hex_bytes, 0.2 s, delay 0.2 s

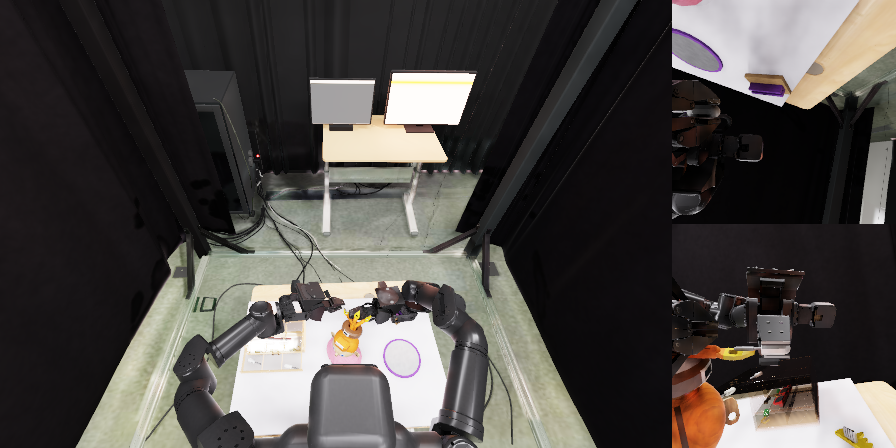R 83 1006 488, -99 2 -15, 5 98 -21, 0. L 38 1035 543, 89 37 28, 27 -91 33, 11. Camera 1211, 2 73 68, 100 -2 0

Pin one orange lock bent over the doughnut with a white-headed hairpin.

800800800800800800FFF7F57E77FF800800800FFF
